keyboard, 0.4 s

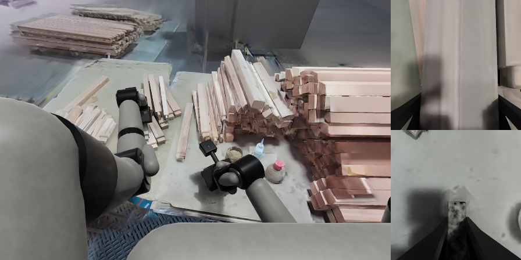R 55 584 354, -27 84 47, 86 0 51, 19. L -238 556 600, -14 83 54, 97 0 25, 71. Base. Camera 602, 0 71 70, 100 -1 0

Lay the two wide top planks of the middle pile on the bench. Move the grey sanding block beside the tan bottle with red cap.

R> d5 r15 s6 k1 x5 L> a2 r26 s3 i2 j1 x40
